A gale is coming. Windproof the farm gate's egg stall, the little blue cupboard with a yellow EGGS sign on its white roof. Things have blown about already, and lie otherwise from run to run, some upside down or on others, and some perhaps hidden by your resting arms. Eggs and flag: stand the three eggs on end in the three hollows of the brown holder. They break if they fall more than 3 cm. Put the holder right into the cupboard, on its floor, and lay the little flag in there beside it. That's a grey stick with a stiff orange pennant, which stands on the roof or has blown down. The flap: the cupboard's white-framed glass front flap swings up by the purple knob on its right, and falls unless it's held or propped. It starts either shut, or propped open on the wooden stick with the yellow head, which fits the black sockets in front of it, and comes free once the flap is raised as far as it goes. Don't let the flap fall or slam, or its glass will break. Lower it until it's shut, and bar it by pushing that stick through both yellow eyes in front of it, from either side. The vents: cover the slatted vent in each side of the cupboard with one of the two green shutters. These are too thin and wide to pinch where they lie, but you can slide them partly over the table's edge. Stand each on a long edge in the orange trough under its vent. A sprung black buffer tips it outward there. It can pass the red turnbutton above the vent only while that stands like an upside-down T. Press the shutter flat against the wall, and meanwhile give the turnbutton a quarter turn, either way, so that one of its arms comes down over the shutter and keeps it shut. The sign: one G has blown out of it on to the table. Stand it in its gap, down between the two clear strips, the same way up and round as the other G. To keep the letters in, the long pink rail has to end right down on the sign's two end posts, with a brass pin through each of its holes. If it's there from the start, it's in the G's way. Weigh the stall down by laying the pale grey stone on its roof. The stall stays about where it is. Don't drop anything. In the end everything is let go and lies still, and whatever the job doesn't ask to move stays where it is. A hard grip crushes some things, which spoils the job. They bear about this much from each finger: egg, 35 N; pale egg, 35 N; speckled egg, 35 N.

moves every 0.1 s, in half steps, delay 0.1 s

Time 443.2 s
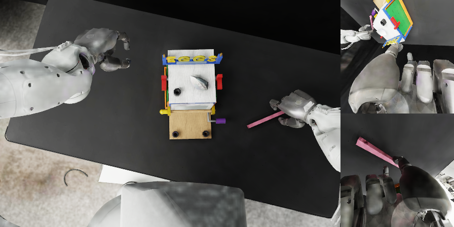C581 R591747288499600499539500408028e595639222 L464687320541591503486503599028e405586256

R504504502
R506506501
R504506502
R502504502502502500500
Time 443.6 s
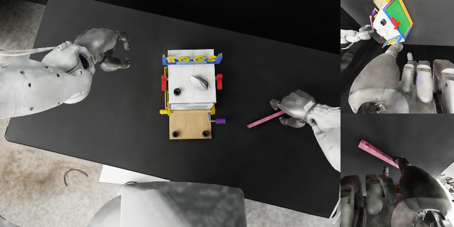C581 R592748288500600499539499408028e595640222 L464687320541591503486503599028e405586256

R502504502
R504506502
R504506502
R504504502
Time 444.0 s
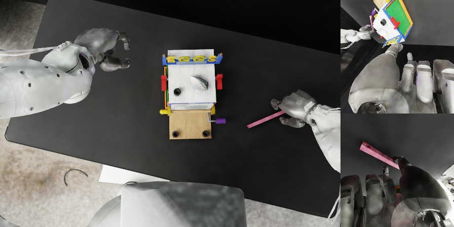C581 R593749288500600500538500408028e594641222 L464687320541591503486503599028e405586256

R504504502
R502504502500500498500
R502504502
R504504502
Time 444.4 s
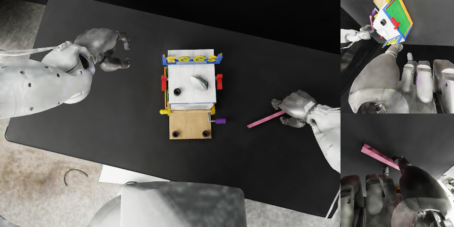C581 R594750289501600500538500407028e594642222 L464687320541591503486503599028e405586256

R502504500
R500504500
R498504502
hold
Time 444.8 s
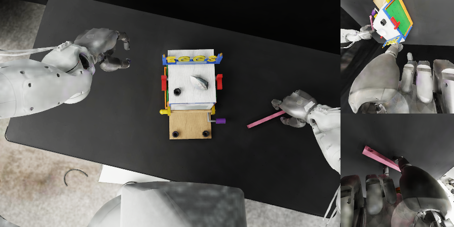C581 R594751289501600499538499407028e593643223 L464687320541591503486503599028e405586256

R500502500
R500504500
R498504500
R498504502
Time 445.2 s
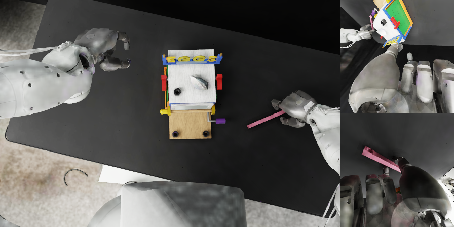C581 R594751289501600499538499407028e593644223 L464687320541591503486503599028e405586256

R500500500
hold
hold
hold
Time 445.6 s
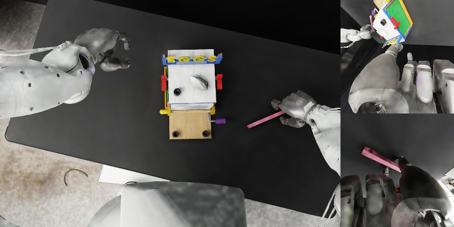C581 R594752289501600500538499407028e593644223 L464687320541591503486503599028e405586256

R500500500500498500486
R500502500500498500486
R500504500500500500480
R500504500500500500485
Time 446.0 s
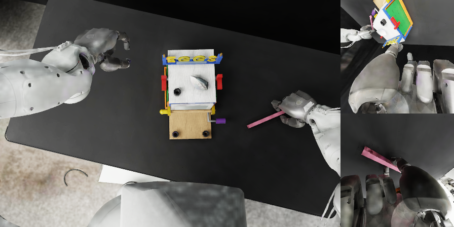C581 R594752288501600500538499408012e593645223 L464687320541591503486503599028e405586256

R500502500500500500493
R500502500500500500493
R500478500500500500493
R500452498
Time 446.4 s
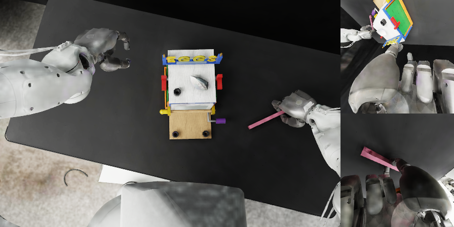C581 R594751288501600500539499408009e594643222 L464687320541591503486503599028e405586256

R504418504
R504396504
R507388505
R504390504
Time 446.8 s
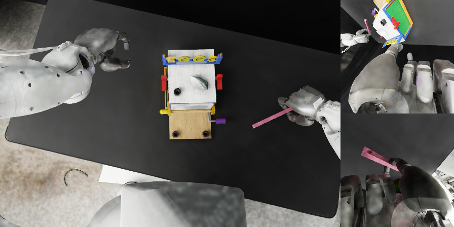C581 R594733288501600499539499408009e599628219 L464687320541591503486503599028e405586256

R504390504
R504390504
R502388502
R502388502
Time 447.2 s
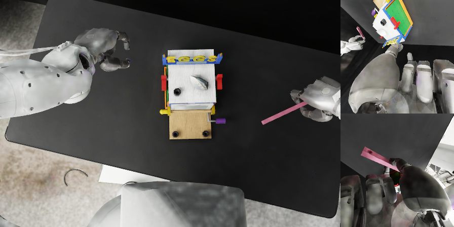C581 R594709288501600499538499408009e603612211 L464687320541591503486503599028e405586256

R504438504
R502486502
hold
hold
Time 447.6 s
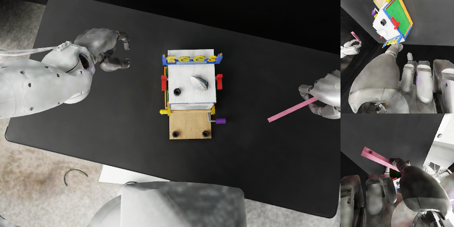C581 R594699289501600500539500408009e604606206 L464687320541591503486503599028e405586256

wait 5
R496500504e498500504
R488500517504498496493e493496511
R471500531511496491493e488492519
R454498545517494488493e483490526
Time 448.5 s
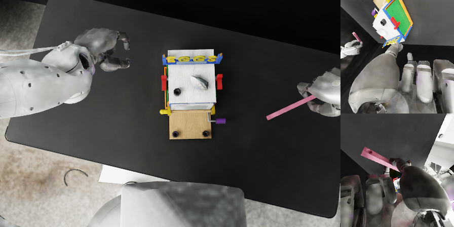C581 R592699291503600502539501408009e603606208 L464687320541591503486503599028e405586256

R439496554521494488493e475490533
R422494560525492487493e470488537
R408490560527490489493e464488542
R393488557529488493493e460490544
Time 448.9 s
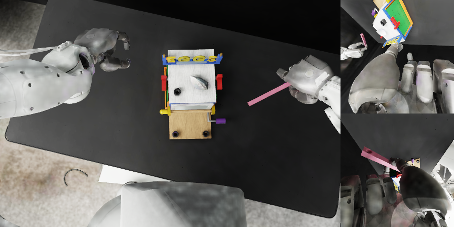C581 R578697303512597520544513411009e597603215 L464687320541591503486503599028e405586256

R380486550532488495493e456492545
R369484537530488499493e454492543
R364482526528488503493e452494541
R367482516527488507493e450496539
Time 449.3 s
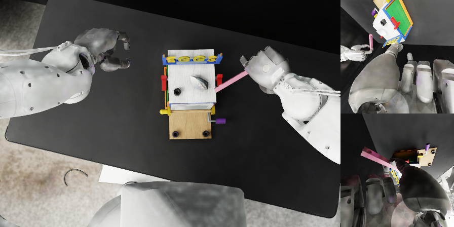C581 R551694313512590543551531420009e588601225 L464687320541591503486503599028e405586256

R374484503525488510493e451498535
R385486494521490512493e457500531
R398486488515492513493e460500524
R418488484511492511493e468500519
